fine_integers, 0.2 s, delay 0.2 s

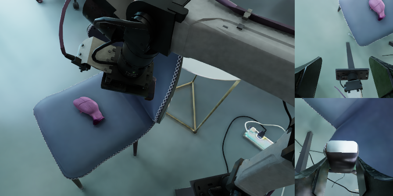R 280 -54 785, 28 19 -94, 94 -27 22, 48. L 280 332 899, 45 -1 -89, 0 -100 1, 87. Camera 31 -6 1162, 47 -16 -87, -19 -98 8
28013,-5427,78532,24333,18786,5287,4762,28039,33229,89880,30483,-18,7294,8700

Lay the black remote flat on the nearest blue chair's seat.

30200,-194,65303,19443,24045,3046,244,28037,33223,89882,30479,-22,7294,8700
